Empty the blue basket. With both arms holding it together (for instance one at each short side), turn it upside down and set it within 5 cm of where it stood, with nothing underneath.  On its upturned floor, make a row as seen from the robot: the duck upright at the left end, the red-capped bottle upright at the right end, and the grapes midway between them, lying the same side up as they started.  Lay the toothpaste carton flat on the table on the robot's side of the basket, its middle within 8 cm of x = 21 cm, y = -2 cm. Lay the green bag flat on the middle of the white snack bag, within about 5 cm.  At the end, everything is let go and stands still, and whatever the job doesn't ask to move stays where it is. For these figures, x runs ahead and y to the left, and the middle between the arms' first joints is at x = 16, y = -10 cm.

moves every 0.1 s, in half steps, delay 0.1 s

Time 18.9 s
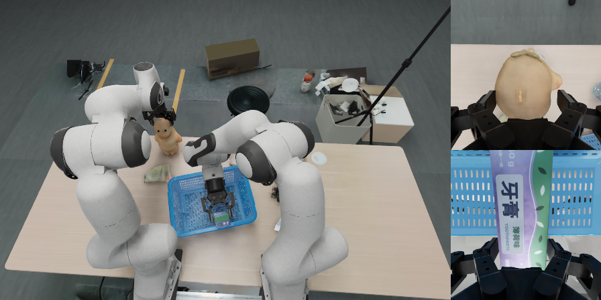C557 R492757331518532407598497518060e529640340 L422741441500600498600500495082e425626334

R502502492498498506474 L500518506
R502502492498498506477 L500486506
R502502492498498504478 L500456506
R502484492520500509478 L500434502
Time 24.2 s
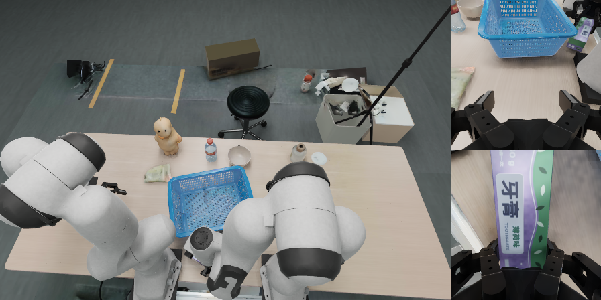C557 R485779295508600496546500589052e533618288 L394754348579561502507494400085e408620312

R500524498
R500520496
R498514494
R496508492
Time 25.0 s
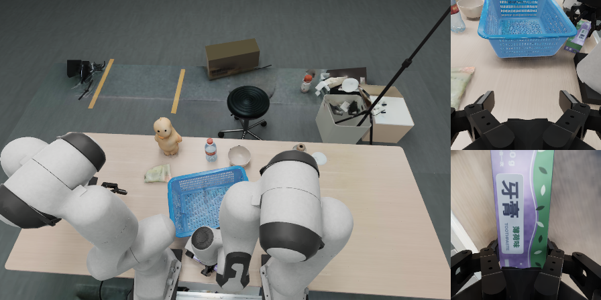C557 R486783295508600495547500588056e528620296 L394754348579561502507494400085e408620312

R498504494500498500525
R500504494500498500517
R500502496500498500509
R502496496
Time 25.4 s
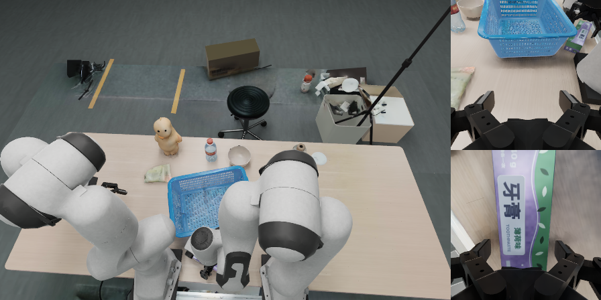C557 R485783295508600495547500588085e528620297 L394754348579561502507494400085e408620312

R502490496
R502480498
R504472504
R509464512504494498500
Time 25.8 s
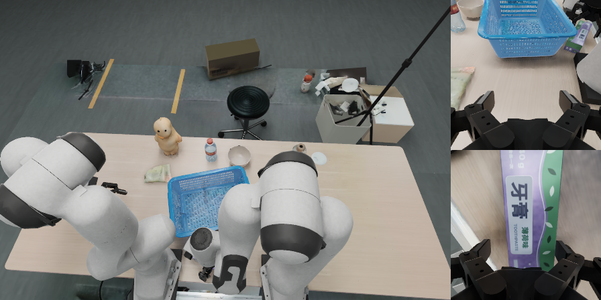C557 R484782293507600493549503587085e529620295 L394754348579561502507494400085e408620312

R515458515506492498500
R515448517506492498500
R513440515506492498500
R511404516492492500500
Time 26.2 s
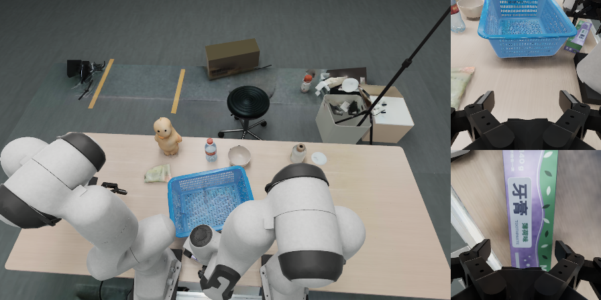C557 R485778293507599492549503587085e535618285 L394754348579561502507494400085e408620312

R507370516476492501500e665508354
R499346530462498504500e656514375
R494332540456504504500
R489358573458524498500
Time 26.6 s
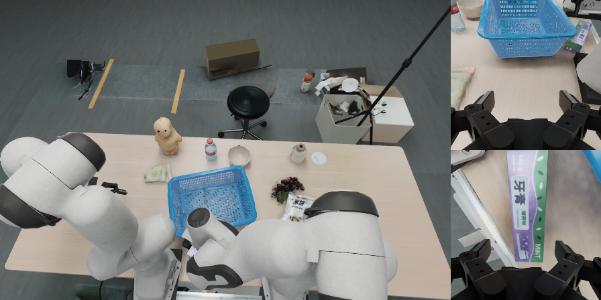C557 R485763295510597479550514586085e549617271 L394754348579561502507494400085e408620312

R489392601459540488500
R488432633461554474500
R485462653460566462500
R478480661460572456500
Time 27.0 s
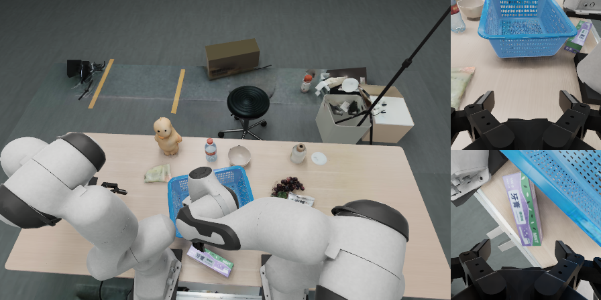C557 R483746310505592460567526569085e552618271 L394754348579561502507494400085e408620312

R470490664458576452500
R457494660462576452500
R449496659464576454500
R433498647474576457500
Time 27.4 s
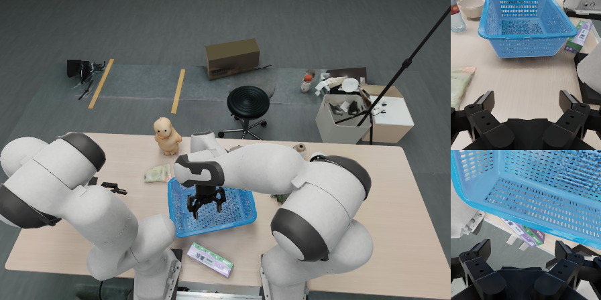C557 R478742333501582443592521532085e541617296 L394754348579561502507494400085e408620312

R420498640480574461500
R404502625490574464500
R387502611498574466500
R369504600507574470500
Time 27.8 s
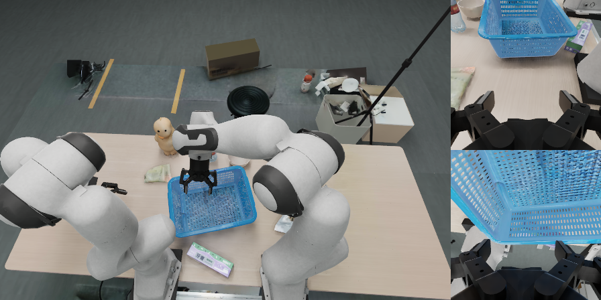C557 R467742354490578438599507492085e536623316 L394754348579561502507494400085e408620312

R356508597515574473500
R348512593519574475500
R348514591521576475500
R348516593521576475500
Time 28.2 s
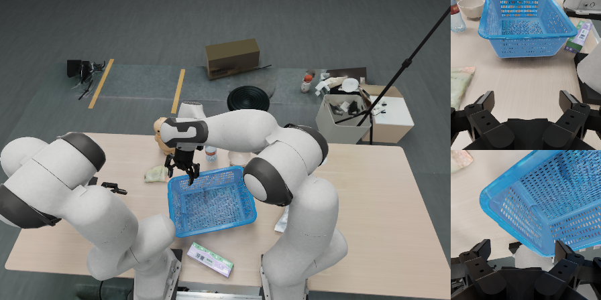C557 R446742368478584451589497455085e530628323 L394754348579561502507494400085e408620312

R350518597523576475500
R353520601523576475500
R353522605525576473500
R363534601523570475500
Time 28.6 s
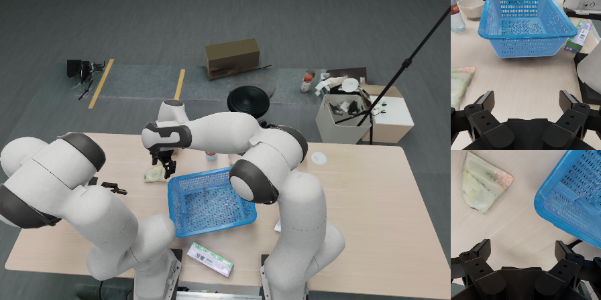C557 R424743380471591470564495424085e521634326 L394754348579561502507494400085e408620312

R370546594523564477500
R401582577519548481500
R429614561515534485500
R458640544512518489500
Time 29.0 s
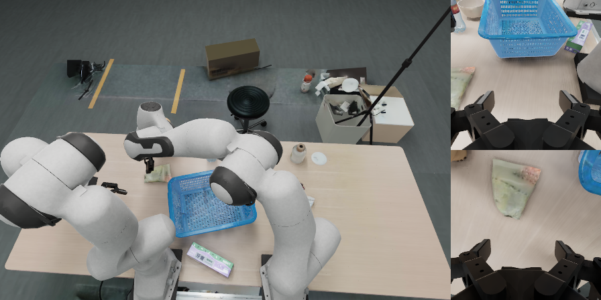C557 R407749390472595486538497408085e509643329 L394754348579561502507494400085e408620312

R478650535510510492500
R487636529510504494500
R489616525510502496500e467572530
R489580521510500496500e477556521
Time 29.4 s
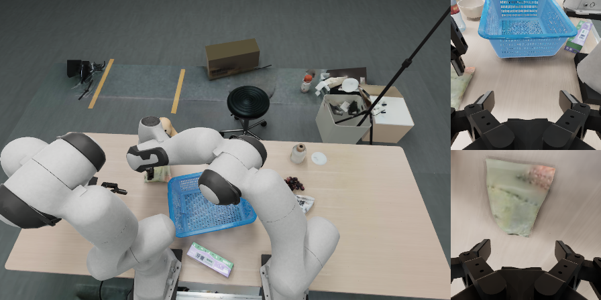C557 R405771392474596488532497405085e502655334 L394754348579561502507494400085e408620312

R487552517508498498500
R485522515506498498500
R487506515506500500500
R489498515506500500500
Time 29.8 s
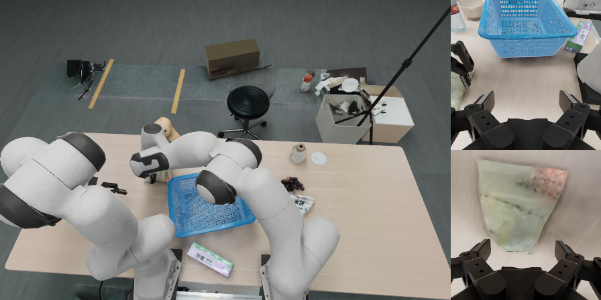C557 R405780393475596489532497405085e500661336 L394754348579561502507494400085e408620312

R493496512506500498500
R492498510506498498500
R494500510506498498500
R494500508506498498500
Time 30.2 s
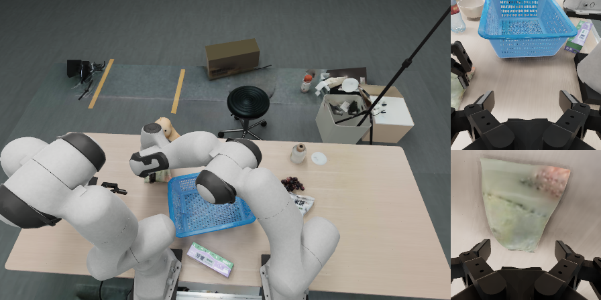C557 R404779394474596489532498405085e500661336 L394754348579561502507494400085e408620312

R494500508506498498500
R494500508506498498500
R494500508506498498500
R494500510506498498500
R494502508
R496502506
R496504504
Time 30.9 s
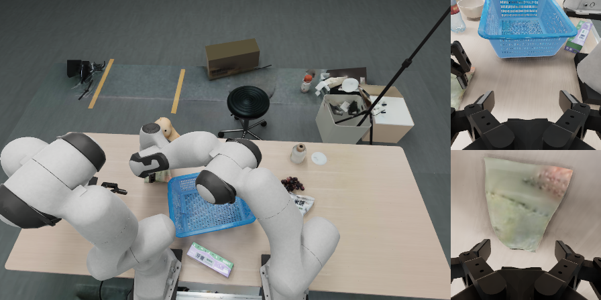C557 R404779394475596490533499405085e500661336 L394754348579561502507494400085e408620312

R496504504
R496502504
R496502504
R498502504
R498502504
R498502504
R498502504
R498502504
R498502504
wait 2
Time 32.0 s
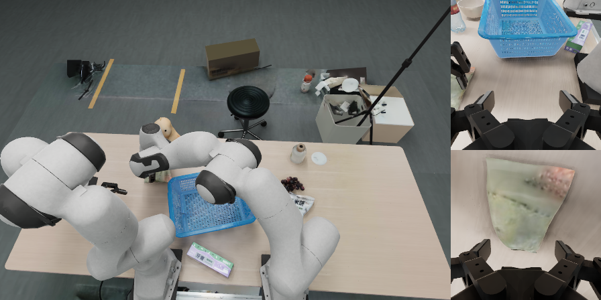C557 R404779395476597491533500405085e499662337 L394754348579561502507494400085e408620312

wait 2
R498506500
R498512500
R496518500
R496518502
R496518502
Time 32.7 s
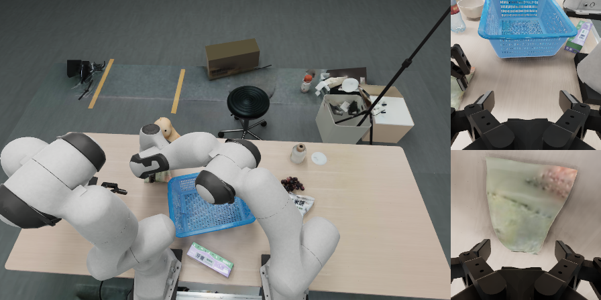C557 R404781395476597491532500405085e499663337 L394754348579561502507494400085e408620312

R496518502
R496518502
R496516502
R496516500
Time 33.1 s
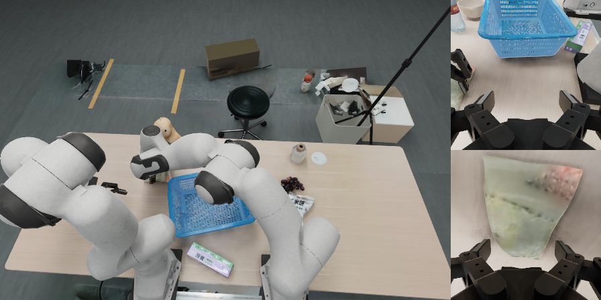C557 R403784395476597491532500405085e498665338 L394754348579561502507494400085e408620312

R496518500
R496514500
R498516500
R498516500
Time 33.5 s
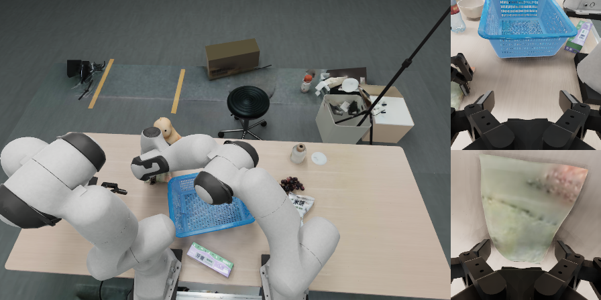C557 R403786395476597491532499405085e498666338 L394754348579561502507494400085e408620312

R498514500
R498516500
R498522500
R500500500
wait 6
R502498498500500500460
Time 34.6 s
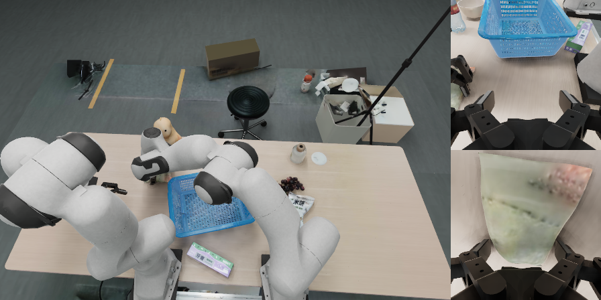C557 R403787395475597491532500405085e498667338 L394754348579561502507494400085e408620312

R502496498500500500460
R502496496500500500460
R504502494498500498469
R504504492498500498472
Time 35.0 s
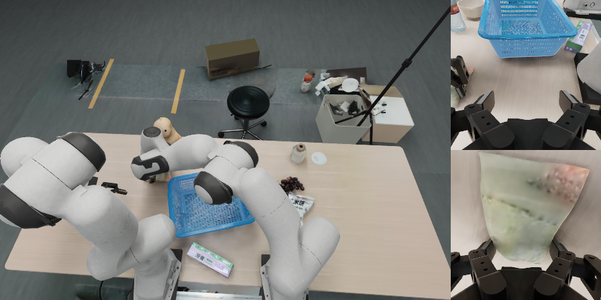C557 R403786396475596492532501405071e498667338 L394754348579561502507494400085e408620312

R504504492498500498472
R504472492498500498472
R504438492
R504400492
R508366492
R511334487
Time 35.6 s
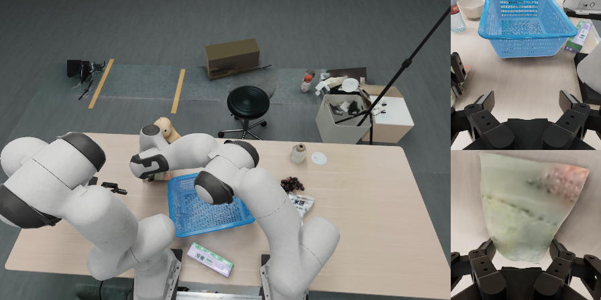C557 R401781397474596493532502405071e499664337 L394754348579561502507494400085e408620312

R517318485496500496490
R535324480496500496490
R553336475496502496490
R593378468496502496490
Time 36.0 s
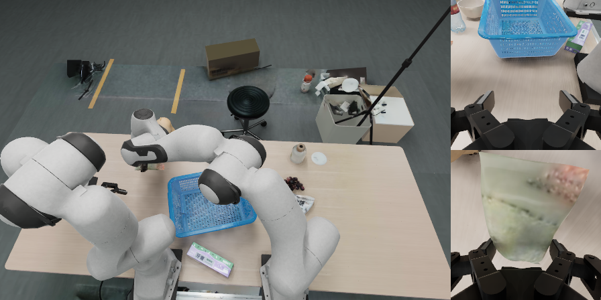C557 R399756398472596493533503406071e503653333 L394754348579561502507494400085e408620312

R628414460494502498490
R666452448492500500490
R687474439492498504490
R699484435494498510490
